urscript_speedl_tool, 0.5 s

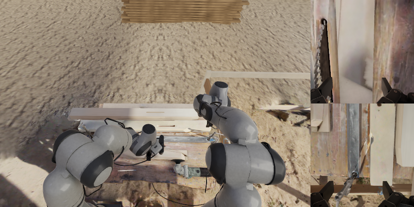R 357 937 602, 0 100 -1, 1 1 100, 88. L -34 1110 446, 0 100 0, -4 0 -100, 88. Camera 1150, 0 78 63, 100 -1 0

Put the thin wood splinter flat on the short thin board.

speedl(in_tool([0.000, 0.000, 0.000, 0.00, 0.00, 0.00]), a=5) # right
rq_move(0) # right
speedl(in_tool([-0.095, 0.070, -0.016, -0.01, 0.00, -0.05]), a=5) # left
rq_move(1) # left
